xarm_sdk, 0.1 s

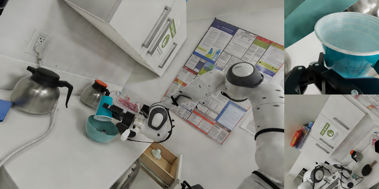R 632 250 134, 72 68 -13, -52 65 55, 78. Camera 48 656 384, 70 -70 -12, -55 -64 53
arm.set_servo_cartesian([632.4, 250.1, 133.8, 103.6, 55.5, 145.0])
arm.set_gripper_position(754)

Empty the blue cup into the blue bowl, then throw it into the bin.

arm.set_servo_cartesian([629.8, 244.3, 141.8, 104.2, 59.2, 144.1])
arm.set_gripper_position(751)
